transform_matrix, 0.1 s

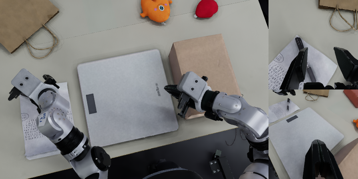R 285 -91 148, 56 65 -51, 75 -66 -1, 0. L 403 250 69, 62 36 -70, 59 -80 12, 49. Camera 141 34 822, 24 -6 -97, -24 -97 0
right matrix: 0.342 0.755 0.560 0.285 0.384 -0.656 0.650 -0.091 0.858 -0.007 -0.514 0.148; gripper: 0.000
left matrix: 0.518 0.591 0.618 0.403 0.485 -0.798 0.356 0.250 0.704 0.115 -0.701 0.069; gripper: 0.049

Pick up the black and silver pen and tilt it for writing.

right matrix: 0.343 0.752 0.563 0.286 0.376 -0.660 0.651 -0.091 0.861 -0.012 -0.509 0.147
left matrix: 0.514 0.684 0.517 0.392 0.525 -0.728 0.441 0.261 0.678 0.045 -0.734 0.061
